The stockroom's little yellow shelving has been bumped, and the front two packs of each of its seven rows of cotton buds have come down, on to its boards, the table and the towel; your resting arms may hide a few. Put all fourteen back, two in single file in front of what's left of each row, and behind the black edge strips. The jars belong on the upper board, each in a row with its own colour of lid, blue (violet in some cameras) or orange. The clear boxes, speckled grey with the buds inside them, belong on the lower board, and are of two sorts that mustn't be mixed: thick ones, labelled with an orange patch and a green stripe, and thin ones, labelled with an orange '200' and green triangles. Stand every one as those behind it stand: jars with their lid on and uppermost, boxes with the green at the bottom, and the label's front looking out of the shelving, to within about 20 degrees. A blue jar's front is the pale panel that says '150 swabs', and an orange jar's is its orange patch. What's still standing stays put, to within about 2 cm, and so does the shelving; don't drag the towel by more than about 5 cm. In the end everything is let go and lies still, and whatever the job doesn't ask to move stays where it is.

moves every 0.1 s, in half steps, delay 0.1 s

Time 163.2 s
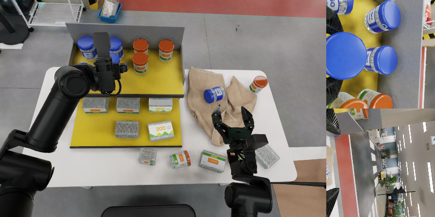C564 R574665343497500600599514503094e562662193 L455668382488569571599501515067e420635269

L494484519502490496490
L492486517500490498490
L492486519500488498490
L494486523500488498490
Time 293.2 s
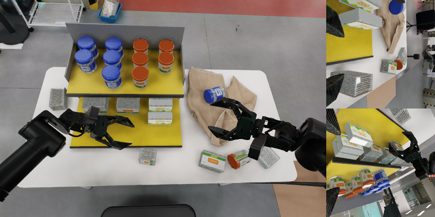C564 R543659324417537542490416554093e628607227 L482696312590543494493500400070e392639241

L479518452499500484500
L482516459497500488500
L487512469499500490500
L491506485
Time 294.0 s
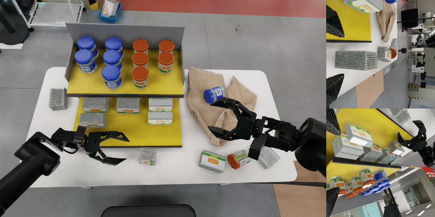C564 R543659324417537542490416554093e628607227 L477700299595531492491500400070e392643233

L495504488
L495504488500500496500
L495502488499500494500
L495502494
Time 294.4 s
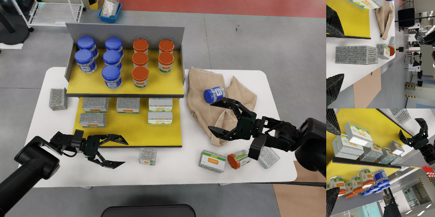C564 R543659324417537542490416554093e628607227 L477701296596527491491500400070e392644231

hold
L498496504
L498496504
hold
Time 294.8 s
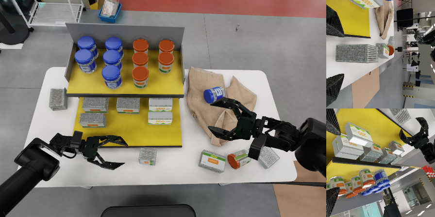C564 R543659324417537542490416554093e628607227 L476701296596526491491500400070e393645231

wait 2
L516504503500502500500
L532508503500504500500
L544510500
L542512498500504500500
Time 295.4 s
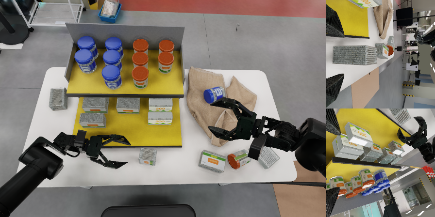C564 R543659324417537542490416554093e628607227 L481702296596526490490500401070e395646232

L528508495
L524508496
L524510496
L526508496
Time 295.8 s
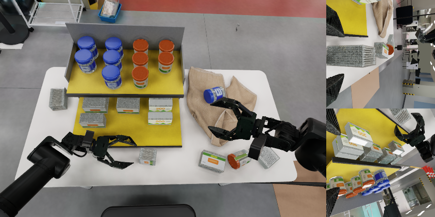C564 R543659324417537542490416554093e628607227 L486704296596526489489500401070e397648233

L522506496
L518506496
L518506494
L514504497
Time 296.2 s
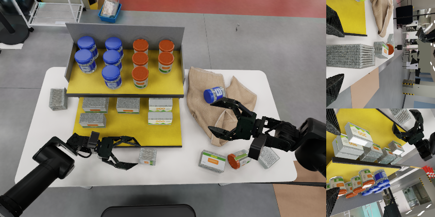C564 R543659324417537542490416554093e628607227 L490705296596526489489500401070e399649234

L514504497
L514504497
L510504497500500502460
L506502497500500502460
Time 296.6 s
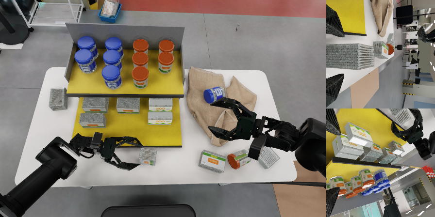C564 R543659324417537542490416554093e628607227 L492705295596526489489500401064e400649234

L504502496500500500460
L502502496500500500460
L502502496500500500460
L502502498500502500460
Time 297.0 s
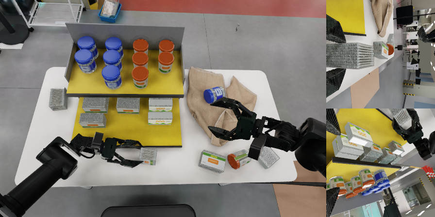C564 R543659324417537542490416554093e628607227 L493705295596526489489500401045e400649234

hold
hold
hold
hold
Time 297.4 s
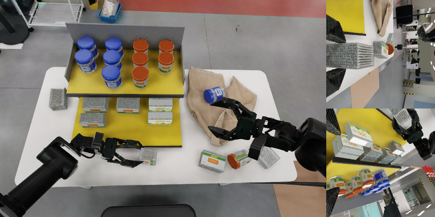C564 R543659324417537542490416554093e628607227 L493705295596526489488500401045e399649234

L500480498
L500458498
L495438514501500508490
L491432531502502518490
L485436552505504528490
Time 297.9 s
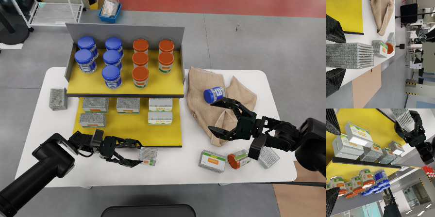C564 R543659324417537542490416554093e628607227 L492698296593534487487497401045e394644236

L482448562503504534490
L480458562503504536490
L481464560503506536490
L481468556503504538490
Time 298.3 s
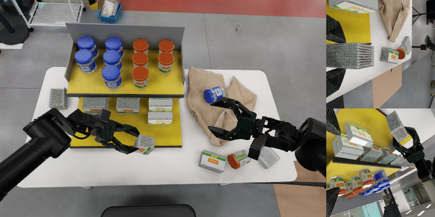C564 R543659324417537542490416554093e628607227 L487692306583554485487493401045e391636243

L483468554505502538490
L483468550505502538490
L484470548503502538490
L484472544503502538490
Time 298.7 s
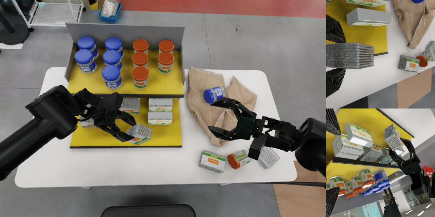C564 R543659324417537542490416554093e628607227 L481689317561578485489490401045e395628256

L484474542503502538490
L483478538503500538490
L483480536505498538490
L483488532505498538490
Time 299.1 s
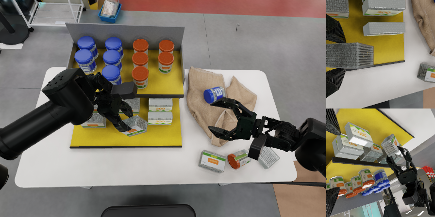C564 R543659324417537542490416554093e628607227 L477686324540591487492489401045e401622267

L483492530506500540490
L484502528506498540490
L488508525508498539490
L490516523508498539490
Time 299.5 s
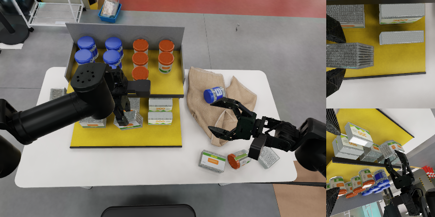C564 R543659324417537542490416554093e628607227 L473687330510599492497492400045e413614277

L494518521505498536490
L495512513504498524490
L495510511504498518490
L495512511504498518490
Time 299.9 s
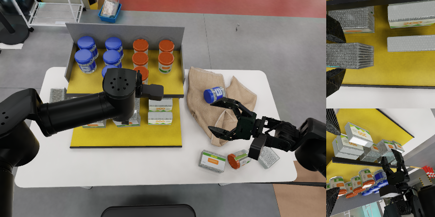C564 R543659324417537542490416554093e628607227 L472690332492600495500495400045e423611282

L499512508504498518490
L499508506503498514490
L499508506503498514490
L499510508503498514490
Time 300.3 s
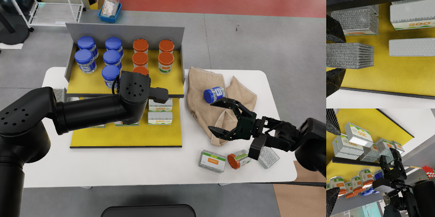C564 R543659324417537542490416554093e628607227 L471692334481598497502498400045e430610283

L501510506503500514490
L498504504503500508490e521490506
hold
L500494504
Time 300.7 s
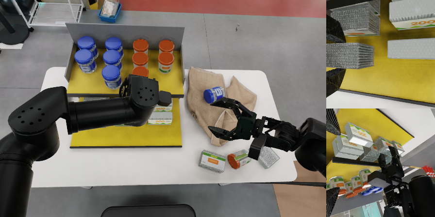C564 R543659324417537542490416554093e628607227 L470695335474596499502499400045e435610284

L504496500
L504498500
L504498500
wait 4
L504512498
L506522497504498500490
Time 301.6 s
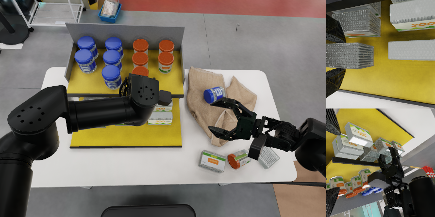C564 R543659324417537542490416554093e628607227 L471694335474596499502500400045e435609284

L503526494
L501522494
L500518498
L498518500
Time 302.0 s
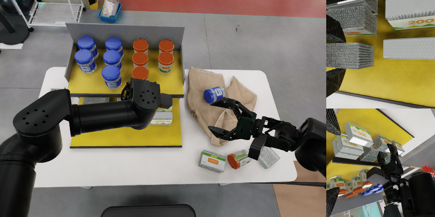C564 R543659324417537542490416554093e628607227 L472698334474597501503501400045e436612284

L498516500
L500514500
L500514500
L498512500500500500514
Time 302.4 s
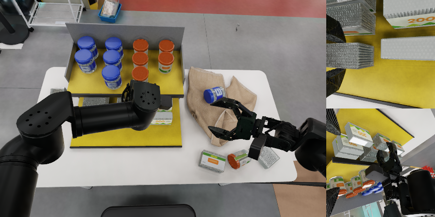C564 R543659324417537542490416554093e628607227 L472701334474597501503501400045e437613283

L498508500500500500510
L498504500500500500509
L498504500
L498504500
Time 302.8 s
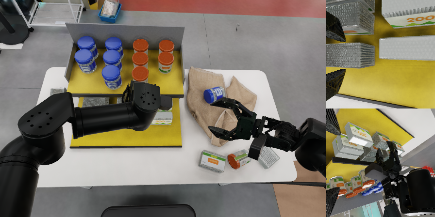C564 R543659324417537542490416554093e628607227 L472701334474597501503501400054e437614283

L496502500
L498502498
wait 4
R507508513497502492500 L504480500
R514518525495504486500 L510462499
R522520542494506480500 L506438501502498498500
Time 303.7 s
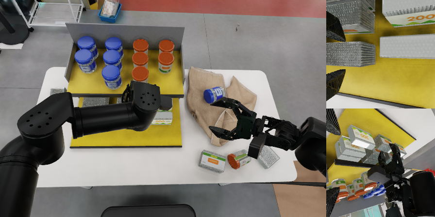C564 R545661326419541542487418556093e627608228 L472700334474597500503501400054e437613283

R527524554492508477500 L502428498504496496500
R515510537495504486500 L498450500
R513510533495504486500 L478462504503494492500
R524522540492506479500 L452464500505486487500
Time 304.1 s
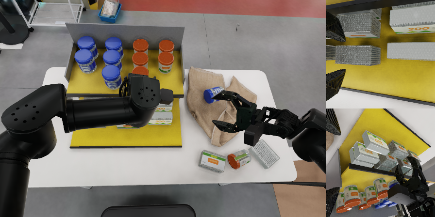C564 R550667334428556541477425562093e626612231 L471689333477597501506503400054e431607284

R523518548494508478500 L444458505509482485500
R522516546494508480500 L447466509509484485500
R522518544492508479500 L439474512508484483500
R524518546492508479500 L433480512508482483500
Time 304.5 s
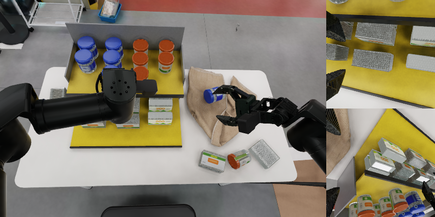C564 R556672342441570541468433568093e623615237 L459682335487599505519508402054e416606280

R520516544492508479500 L435482510509480485500
R522518542492510477500 L435484510511480485500
R518516541492508479500 L434484508511482485500
R518514539492508479500 L434484506509482485500
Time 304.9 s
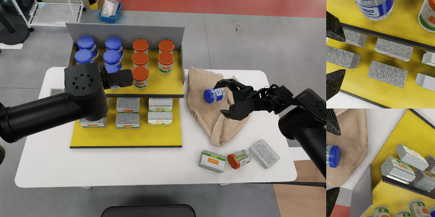C564 R562676350457581539462444574093e618619244 L445678338496599512533513407054e403608273

R520516538492510479500 L434484506509480485500
R515514537492510479500 L434484506509480487500
R515514535492510479500 L434484504511480487500
R513514535492510479500 L434484504511480487500
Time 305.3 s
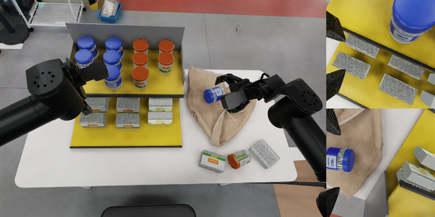C564 R567680356472589537460454579093e613621251 L433675339502598518545515412054e393611265

R515514533492510479500 L434484502509480487500
R513514531492510479500 L436484502511480487500
R515512531494510478500 L432482502511480487500
R513512529494510478500 L434482500511480487500
